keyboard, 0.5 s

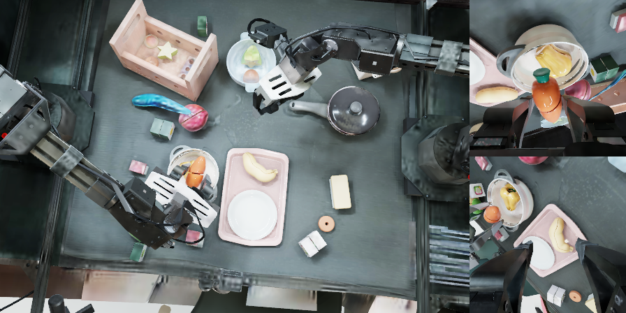R 69 767 261, -45 87 -21, 70 49 52, 46. L -73 844 141, 16 80 57, -84 -19 51, 37. Camera 939, 1 98 21, 100 -1 0

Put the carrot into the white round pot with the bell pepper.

R> f1 L> d2 f6 i1 x7
